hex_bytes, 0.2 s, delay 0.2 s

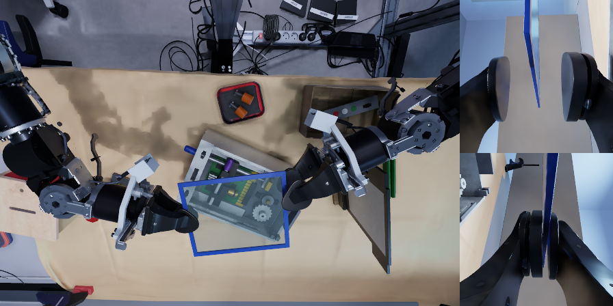R -70 322 -230, 97 1 -25, 1 -100 -1, 3. L 84 325 -179, -88 0 -48, 0 100 0, 37. Camera 553, -2 95 -32, 100 2 0

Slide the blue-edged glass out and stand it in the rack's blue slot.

800800800800800800FFF7FE7F47F080E7FD806FFF
